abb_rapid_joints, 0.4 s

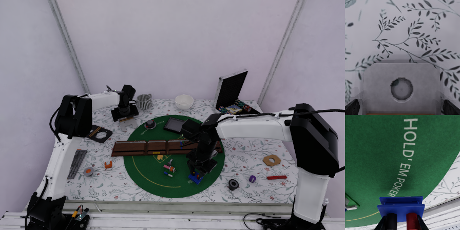R joints 55 109 78 -57 -15 95, 172 -85 58, -18 17 -97, -64 -77 -1, 33. L joints -16 142 116 -41 -19 -37, 561 299 19, 46 21 -86, 43 -90 1, 94. Camera -167 -1 655, 76 2 -65, 2 -100 0
T_ROB_R: MoveAbsJ [54.6,109.2,78.5,-57.2,-14.8,94.6], vmax, fine, tool0;
T_ROB_R: g_MoveTo 33.4;
T_ROB_L: MoveAbsJ [-16.3,142.0,116.4,-41.2,-19.3,-37.5], vmax, fine, tool0;
T_ROB_L: g_MoveTo 94.2;

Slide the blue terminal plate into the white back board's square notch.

T_ROB_R: g_MoveTo 23.7;
T_ROB_L: MoveAbsJ [-16.1,142.9,117.0,-40.8,-19.2,-37.2], vmax, fine, tool0;
T_ROB_L: g_MoveTo 94.6;
